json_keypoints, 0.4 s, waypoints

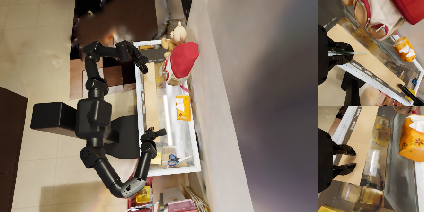R 363 -77 25, 15 29 -94, 21 -94 -26, 31. L 336 436 111, 28 -33 -90, -77 -64 0, 8. Camera 399 -257 1356, 2 29 -96, 100 -9 0
{"right": {"points": [345.0, -112.0, 138.7, 357.9, -52.7, 32.0, 368.6, -101.2, 18.7]}, "left": {"points": [302.4, 475.2, 219.2, 325.0, 427.3, 110.6, 346.1, 445.0, 110.7]}}

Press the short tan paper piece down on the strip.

{"right": {"points": [345.0, -113.1, 130.4, 357.5, -53.5, 23.7, 368.2, -102.9, 10.2]}, "left": {"points": [302.6, 475.4, 219.3, 328.0, 429.9, 110.8, 343.3, 442.7, 110.8]}}
